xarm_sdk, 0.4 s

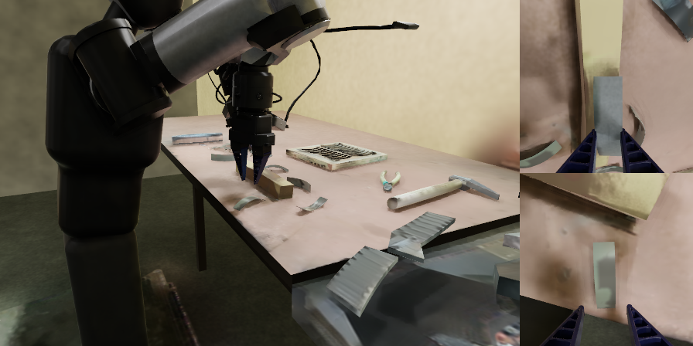R 262 -134 65, 0 0 -100, 30 -95 0, 38. L 355 -7 94, 22 -15 -96, 98 5 22, 22. Camera -108 -840 328, 47 83 -30, 87 -49 0
right.set_servo_cartesian([261.8, -133.7, 64.9, -180.0, -0.3, 17.7])
right.set_gripper_position(312)
left.set_servo_cartesian([355.3, -6.5, 93.9, 167.4, 9.3, 90.8])
left.set_gripper_position(179)

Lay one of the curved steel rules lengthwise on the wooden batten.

right.set_gripper_position(314)
left.set_servo_cartesian([346.1, -21.2, 91.4, 176.8, 13.7, 90.0])
left.set_gripper_position(0)
